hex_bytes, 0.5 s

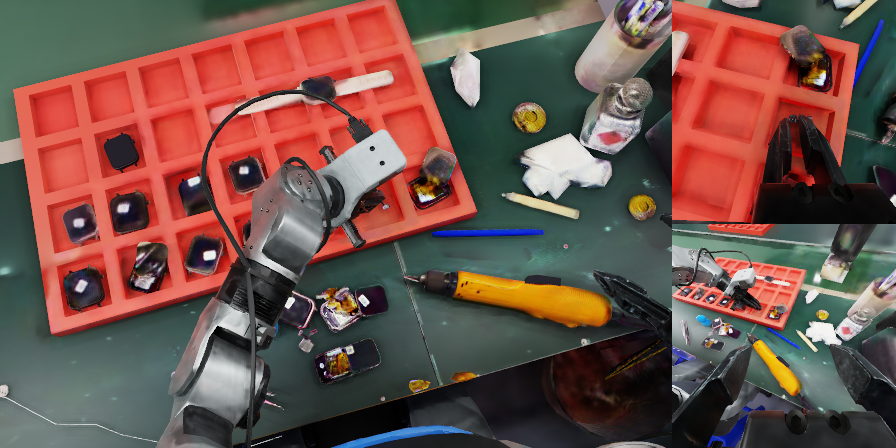R 271 519 138, -51 57 64, 81 7 59, 82. L 47 690 252, 55 78 31, 51 -2 -86, 8. Camera 716, 0 96 30, 100 0 0

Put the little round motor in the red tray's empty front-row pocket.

8008008008008008000007E780181F8057F2807BF2
